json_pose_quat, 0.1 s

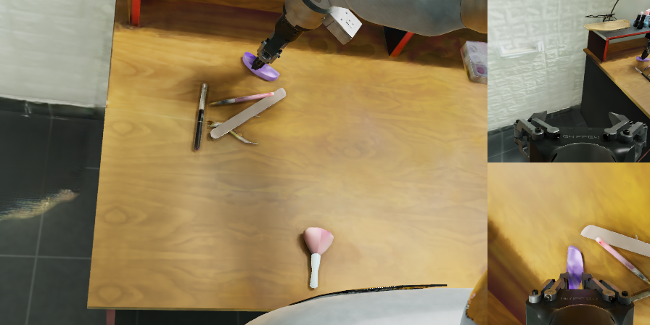R 646 -96 15, 13 16 -98, -78 63 -1, 20. L 298 588 283, 72 -39 -57, -47 -88 1, 102. Camera 5 197 849, 44 -25 -86, -11 -97 22
{"right": {"position": [0.646, -0.096, 0.015], "rotation": [0.095, -0.429, 0.897, 0.043], "gripper": 0.020}, "left": {"position": [0.298, 0.588, 0.283], "rotation": [0.118, 0.861, -0.211, 0.448], "gripper": 0.102}}

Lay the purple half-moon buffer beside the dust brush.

{"right": {"position": [0.646, -0.096, 0.030], "gripper": 0.012}}
